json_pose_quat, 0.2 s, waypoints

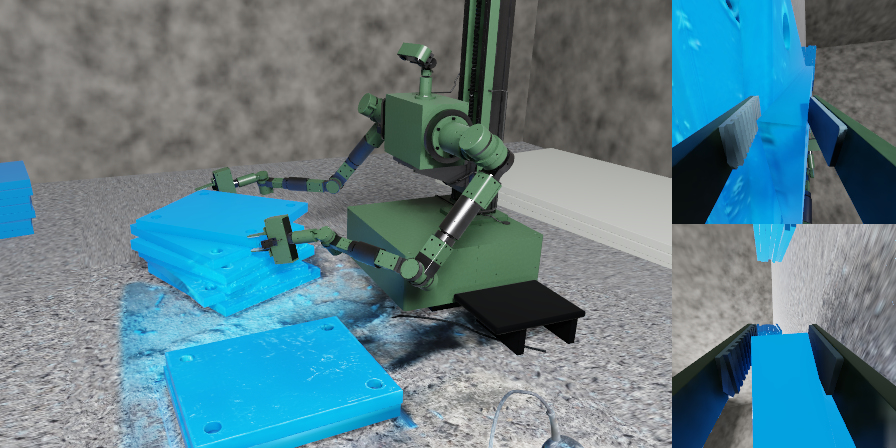R 667 -720 219, 98 5 -20, -20 -2 -98, 45. L 571 -92 223, 66 -70 -28, 15 -24 96, 42. Camera 938 1742 965, -32 -88 -34, -94 34 0
{"right": {"position": [0.667, -0.720, 0.219], "rotation": [0.457, -0.564, 0.532, -0.435], "gripper": 0.045}, "left": {"position": [0.571, -0.092, 0.223], "rotation": [0.552, 0.752, 0.274, 0.234], "gripper": 0.042}}

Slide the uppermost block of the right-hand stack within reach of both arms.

{"right": {"position": [0.656, -0.721, 0.222], "rotation": [0.463, -0.564, 0.527, -0.435], "gripper": 0.000}, "left": {"position": [0.570, -0.092, 0.225], "rotation": [0.558, 0.753, 0.265, 0.227], "gripper": 0.000}}
